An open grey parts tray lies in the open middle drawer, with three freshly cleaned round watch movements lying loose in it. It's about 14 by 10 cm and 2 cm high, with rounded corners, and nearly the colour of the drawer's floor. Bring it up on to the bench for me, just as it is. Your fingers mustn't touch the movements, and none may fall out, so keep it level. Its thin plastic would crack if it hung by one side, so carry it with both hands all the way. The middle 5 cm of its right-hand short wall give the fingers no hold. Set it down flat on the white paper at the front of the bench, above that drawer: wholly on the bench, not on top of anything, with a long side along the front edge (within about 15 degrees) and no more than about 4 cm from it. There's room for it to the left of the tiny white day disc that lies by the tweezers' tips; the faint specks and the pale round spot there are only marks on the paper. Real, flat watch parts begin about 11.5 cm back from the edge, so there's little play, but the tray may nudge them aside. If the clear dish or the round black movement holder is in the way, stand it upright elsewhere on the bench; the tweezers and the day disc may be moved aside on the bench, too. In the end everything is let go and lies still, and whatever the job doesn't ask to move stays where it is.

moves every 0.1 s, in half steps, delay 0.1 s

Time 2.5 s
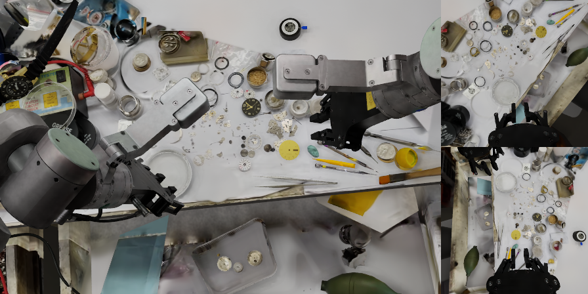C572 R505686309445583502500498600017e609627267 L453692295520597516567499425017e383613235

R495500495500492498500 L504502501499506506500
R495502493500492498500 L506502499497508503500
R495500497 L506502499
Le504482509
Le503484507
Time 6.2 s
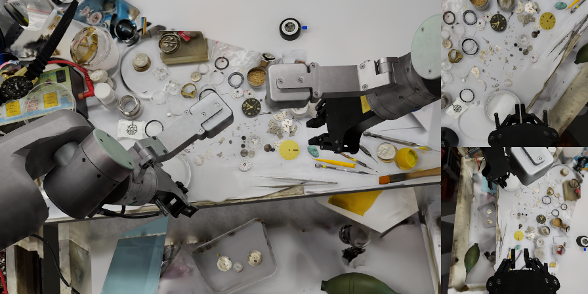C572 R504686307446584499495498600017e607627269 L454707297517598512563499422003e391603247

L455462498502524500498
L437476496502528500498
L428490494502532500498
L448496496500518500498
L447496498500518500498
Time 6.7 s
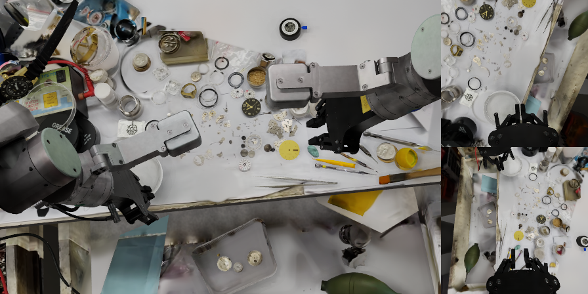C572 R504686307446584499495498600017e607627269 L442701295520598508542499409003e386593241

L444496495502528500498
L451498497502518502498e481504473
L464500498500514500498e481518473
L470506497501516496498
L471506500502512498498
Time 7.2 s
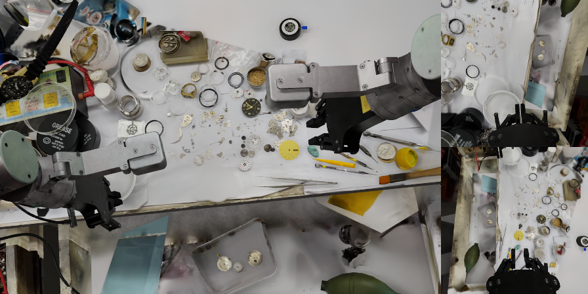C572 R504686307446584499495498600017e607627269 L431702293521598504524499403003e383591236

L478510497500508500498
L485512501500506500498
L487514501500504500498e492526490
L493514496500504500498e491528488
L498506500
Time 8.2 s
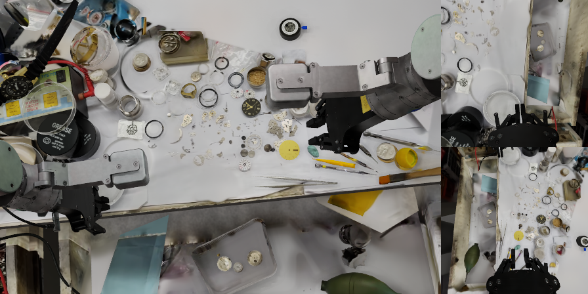C572 R504686307446584499495498600017e607627269 L425707293522598503516500401003e381596234

Le498512498
Le498510498
hold
hold
hold
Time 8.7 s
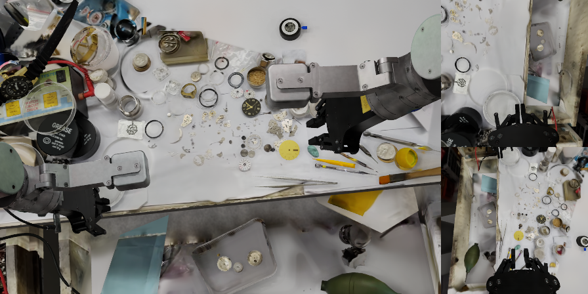C572 R504686307446584499495498600017e607627269 L425708292521598503516499401003e381597233

hold
L500498502500502500514
L500500500500502500514
L500500500500500500511
hold
hold
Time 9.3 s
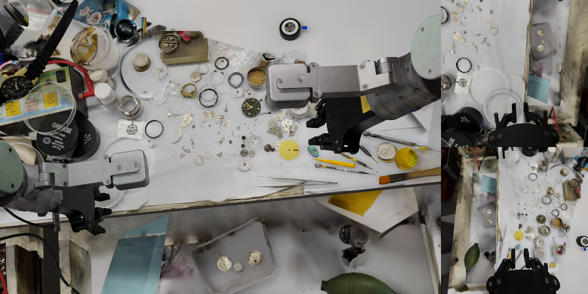C572 R504686307446584499495498600017e607627269 L425707293522598503516500401015e381597233

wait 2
R499502494500496498500 L500490500
R498504489501490496500 L500480500
R491506477501480494500 L500462502
R488510471502472492500 L502450500500502500500
R485510468502468490500 L510456494502508502500
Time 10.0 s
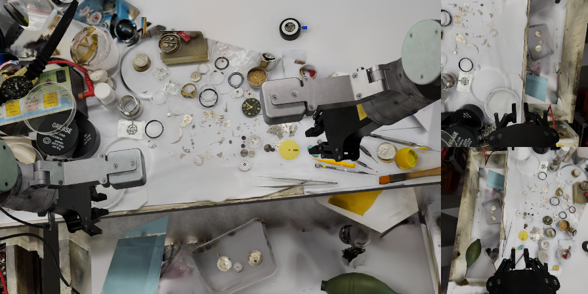C572 R504688305449586495487498599017e606627270 L425704292522598502516499401015e380596232

R483512467504466491500 L515466487502512502500
R481510467506464491500 L525482473501520504500
R483510465506466491500 L528494465501526504500
R483510465506466491500 L535502457499528504500e498506498
R484512463506464491500e469486538 L536506457501530504500e498510500
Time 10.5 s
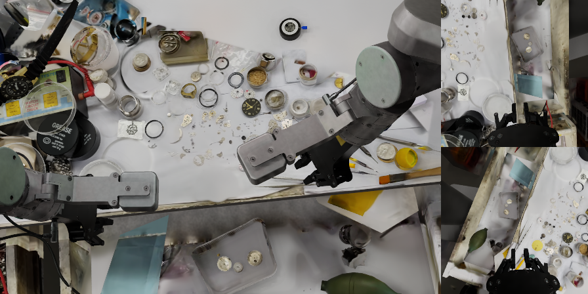C572 R501692294462591483454497589017e599627278 L430697287518598500499500400015e380591231

R482512463506464491500e468480542 L541508456502528502500
R484510470510466492500 L539506456501528504500
R482510469510466494500 L536510459501530504500
R482512461508464494500 L533514462501530504500
R482514463510464494500e456478539 L530520466501530504500
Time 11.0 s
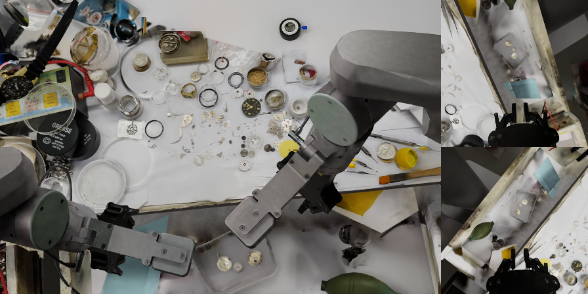C572 R498696286475595479429497570017e591625287 L439699277514599498473502404015e381592232

R483516465510464494500e455470543 L530524468501530504500e508520518
R485518474512464494500 L527530471501530504500e508528518
R483522474512464494500 L531534474502528502500
R484530472510464494500 L525538479502530502500
R483534474511464496500e444478530 L521544480502530502500
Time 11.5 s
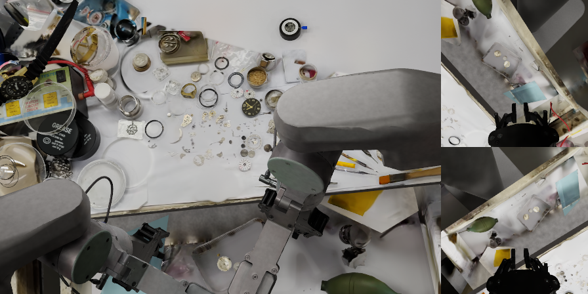C572 R495701278487598482410496543017e580622294 L446706271510600498449503414015e384596238

R485540478511464498500e442474530 L515550487501528504500
R486542489513464497500 L512556491501528504500e517542524
R483552492513466499500 L512560494502530502500e516550518
R484560490511464498500 L514560493502528502500
R485568493511466498500e441504509 L515558497503528503500
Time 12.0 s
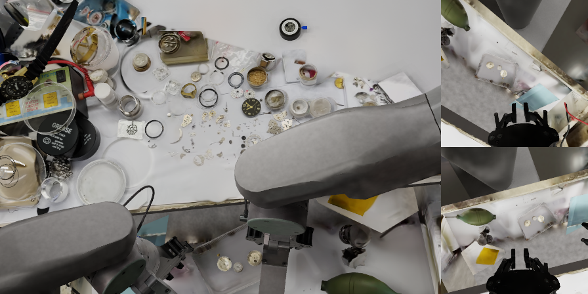C572 R491713275494599490401495512017e567621299 L450719270506600499427504431015e388604244

R485568493508468500500e441504505 L512558494502528502500
R492542500506478499500 L506538493500516502500e508536502
R492536500506484499500 L503528495500512502500e500536492
R490538498506482501500 L507526497502512500500
R494540492504482501500 L505526497502512500500
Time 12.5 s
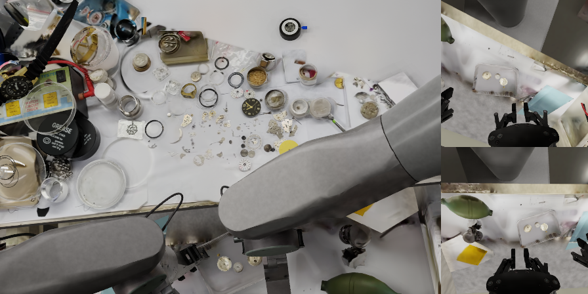C572 R488726275496600496401495488017e556622300 L452729270505600500416504446015e392612248

R495528493502488500500 L505520497500508500500
R495522493502490500500 L501516496500506502500e499522494
R495520495502490500500 L500514498500506500500e498524489
R497520495502492500500 L503514497500504498500
R497518495502492500500 L500510500500504500500
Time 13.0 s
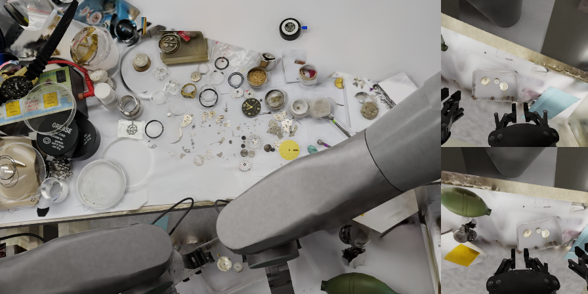C572 R487732274495600499403495477017e552625299 L453733269505600501412505452015e393616247

R497516495502492500500 L500510498500504502500
R499510496 L500508498
R499510496500496502500 L500508498500504500500e498514491
R497514495500494502500 L500510500500506500500e496516491
R499512496 L500506498
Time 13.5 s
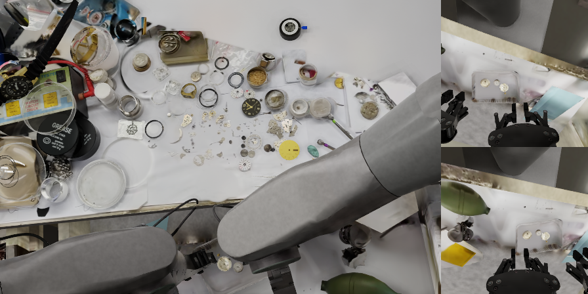C572 R486735275494600500404495472017e551626298 L454735269504600501411505456015e394618247

R499506494
R501502496
R501502496
R501500496
R501500496
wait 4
R500514498500500500493 L500514500
R503526497498500500493 L502528500
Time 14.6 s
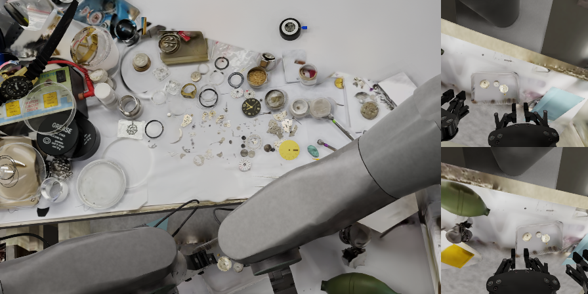C572 R486737274494600500405494471016e550627298 L454736269504600501410504456015e394620247

R506542493498498498495 L504544499500498500500
R504546493 L503550495
R504536493 L501540494
R501530494 L501532496
R500528498 L500530498e508528492
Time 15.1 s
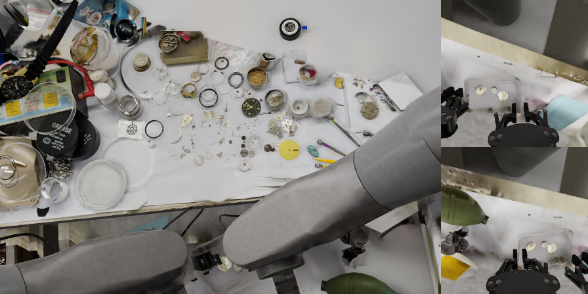C572 R487745273495600499405495470010e548631295 L454745270504600502411505455015e397625247

R501518496498500500500 L499522496e502522490
R500516498 L501518496
R498516500 L500516500
R498516500 L502516498
R498512500 L502514498
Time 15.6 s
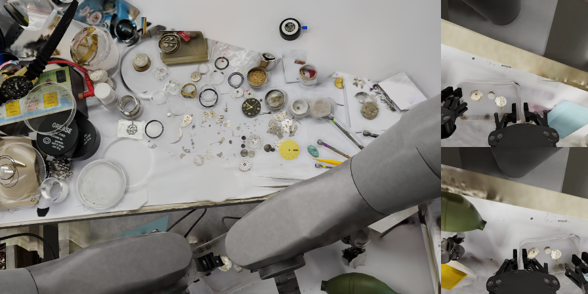C572 R487750273495600499405495470010e547634294 L454750269504600502411504455015e399629246

R498512500 L500514498
R498514500 L500516498
R500514500 L500516498
R500508500e506512493 L500510498
Re505510495 L500504498
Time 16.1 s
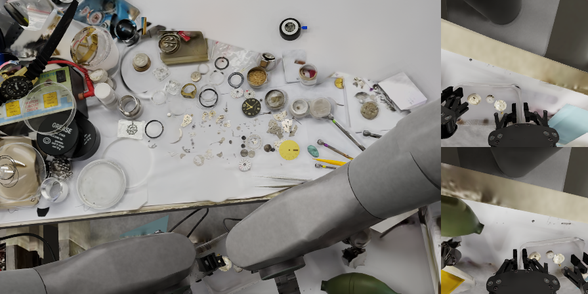C572 R487753273495600499405495470010e546635292 L454754270504600502411505455015e400631246

R500500498500500500490 L500500498500500500485
R502500502500500500490 L500500498500500500485
L500500498500500500492
hold
hold
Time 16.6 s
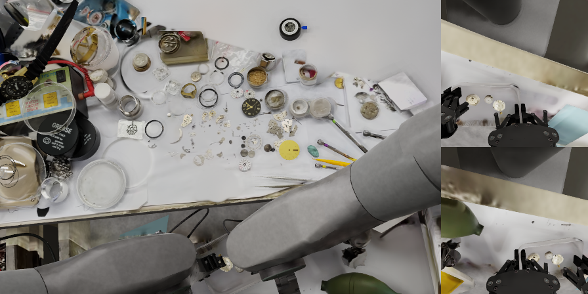C572 R487754272495600498405494470005e547636292 L454754269504600502411505455004e400631246

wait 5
R494486499500504500496 L494488501500502500497
R491474496500508500496 L489474502500506500497
R478444489500514500496 L478444505500514500497
R471420483500520500496 L471420510500522500497
R465408484502522502496 L466408513502524500497
R465404484502522502496 L466406513502524500497
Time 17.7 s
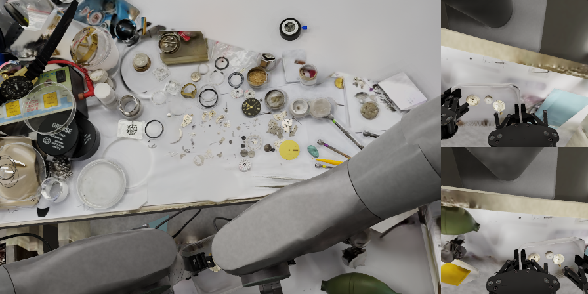C572 R483741269496600499402496482004e548633294 L451742270505600501406505466004e394622245

R467402484500518502496 L471404512500520500497e458442470
R470402489500516502496 L475402513502518502497e461446464
R475402494502514502496 L481402512502514500497
R477400495502512502496 L485402511502512500497
R480404499502510502497e477430528 L487404513502510500496
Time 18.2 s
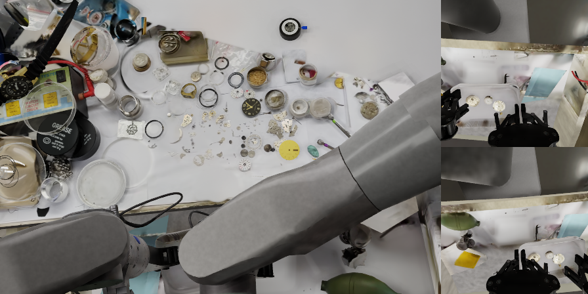C572 R477717265496600499400496499004e547626298 L445718271504600499402504482004e385607239

R479408501502508502496e473420527 L486408515502510498497
R482432533 L489432541504506499497
R484456552503500503497 L491456557
R489480567e505450513 L494480572
R491492576e503448513 L496492579
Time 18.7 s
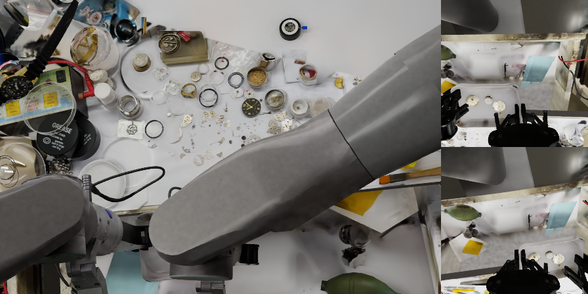C572 R474701270495600499400495504004e545613302 L441702278504600499401504488004e383598237

R494496572 L498496571
R495496569 L499498569
R493498566 L499500567
R494498562e495468503 L498498563e520516527
R495498538e489466504 L499498539e511514515
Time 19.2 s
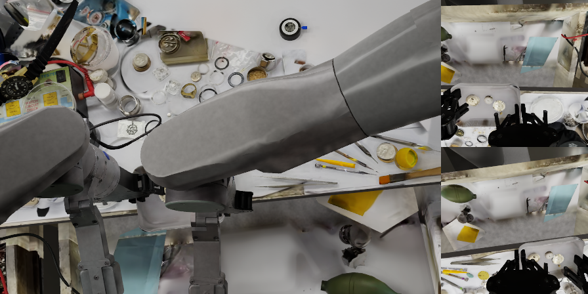C572 R472701287495600499400495504004e547606304 L440701296504600500401504488004e389598245

R496502534 L501504531
R495508530 L500510529
R496510528 L502510527
R497508522 L501508521
R496508516e490490500 L500508516
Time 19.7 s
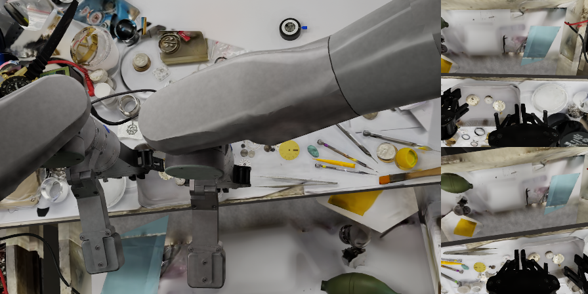C572 R472702295495600500400495504004e546603304 L440702303504600501401504488004e392600249

R498506510e488486499 L502506511
R499506506 L503508507
R497510503 L503510505
R498514502 L502514502
R498516500 L502514500
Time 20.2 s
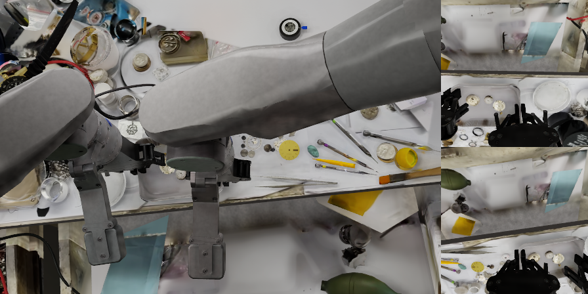C572 R472704298495600500400495505004e545601304 L440704306504600501401504488004e393601250

R498510498 L502510498
R498504498 L502506498
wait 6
R498502500 L502502500
R498506500 L502504500
R498506500 L502506498
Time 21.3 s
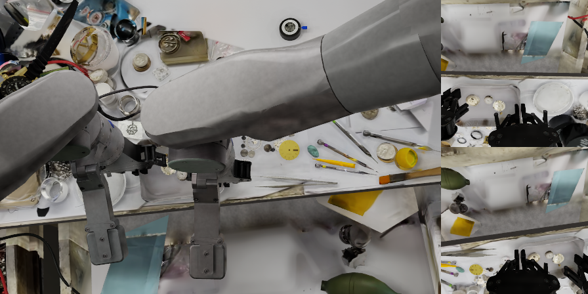C572 R472706298495600500400495505004e544603304 L439706306504600500401504488004e394603251

R500506498 L502506498
R500506500 L504504501
R500506500 L504504501
R500500500 L500500500
hold
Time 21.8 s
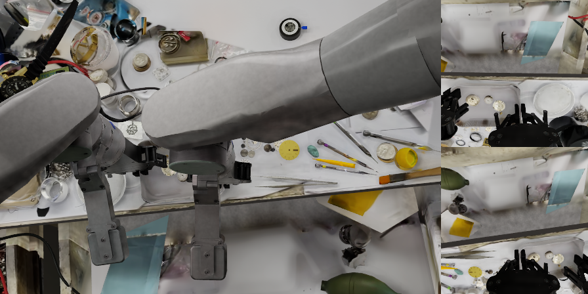C572 R472707297495600500400495504004e544603304 L439707306504600500401504488004e394603251

L498498500
hold
hold
R500500500500500500514 L500498500500500500515
R500500500500500500509 L500498500500500500515
R500500500500500500506 L498500500500500500512
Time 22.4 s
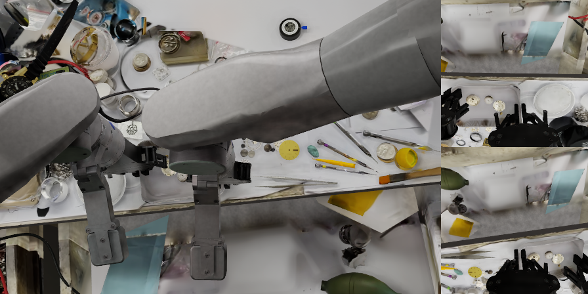C572 R471707297494600500400494504009e544603304 L440707305504600500401504488011e394603251

hold
hold
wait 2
R502486500 L500486502
R502472500 L500470502
R505442503 L496440501
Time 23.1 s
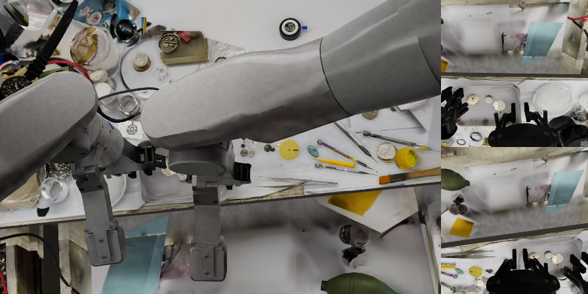C572 R472706297494600500400494504013e545602304 L439706305504600500401504488018e393602250

R511418505 L489416502
R524420510 L474420504
R536434512 L464434506
R533458510e531452499 L469458501
R521474507e517458498 L481472504
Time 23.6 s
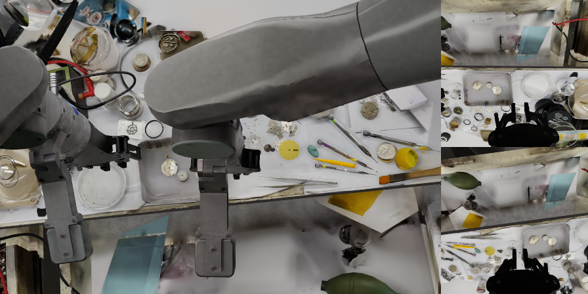C572 R477690297494600499400494504013e552593305 L434690305504600500401504488018e389594245

R513488507 L492488500
R505496505 L498494502
hold
hold
hold
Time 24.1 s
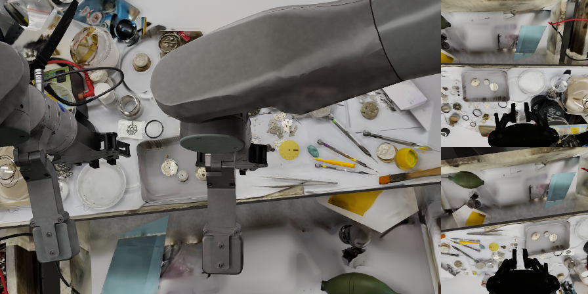C572 R479687298494600500400494504013e553588305 L432687305504600500401504488018e388592244

hold
hold
hold
hold
hold
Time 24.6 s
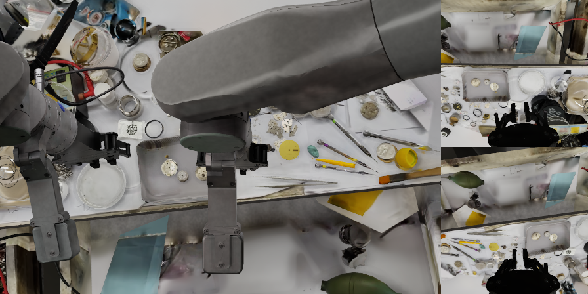C572 R479687298494600500400494504013e554588305 L432687305504600500401504488018e388592244

hold
hold
hold
hold
hold
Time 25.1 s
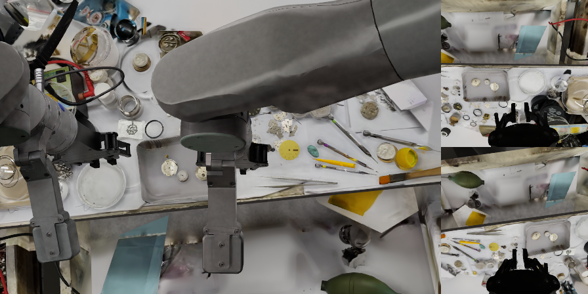C572 R479687298494600500400494504013e554588305 L432687305504600500401504488018e388592244

done
